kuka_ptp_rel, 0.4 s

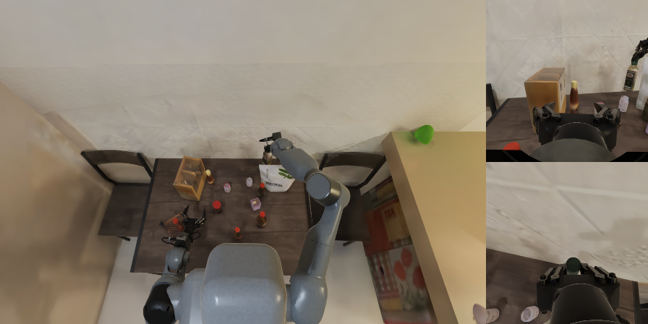R joints 47 70 -116 61 143 -26 8, 767 -158 227, 53 14 -84, 24 -97 -1, 29. L joints 98 -74 -35 -129 -12 18 1, 414 229 204, 95 -11 -29, -12 -99 -1, 89. Camera 34 -47 1394, 48 3 -88, 2 -100 -2

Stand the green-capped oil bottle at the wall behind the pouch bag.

R: PTP_REL {A1 -2.54, A2 0.72, A3 -0.26, A4 -3.40, A5 -0.28, A6 -0.25, A7 -0.90}
R: GRIP(0.0)
